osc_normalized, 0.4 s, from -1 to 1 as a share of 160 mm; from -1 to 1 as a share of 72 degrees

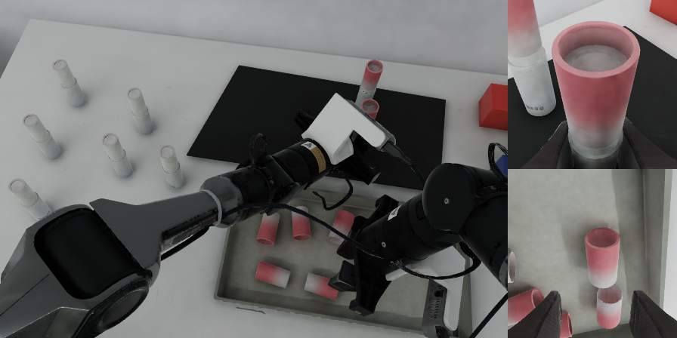R 293 -91 77, -5 36 -93, -98 18 12, 38. L 519 -103 41, 72 -56 -42, -61 -79 0, 23. Camera 91 -12 681, 47 8 -88, 17 -99 0

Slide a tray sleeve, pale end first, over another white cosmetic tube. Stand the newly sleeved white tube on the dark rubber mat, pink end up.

[0.005, 0.001, 0.001, -0.001, -0.004, -0.002, 0.13, 0.000, 0.000, 0.000, 0.000, 0.000, 0.000, 0.75]
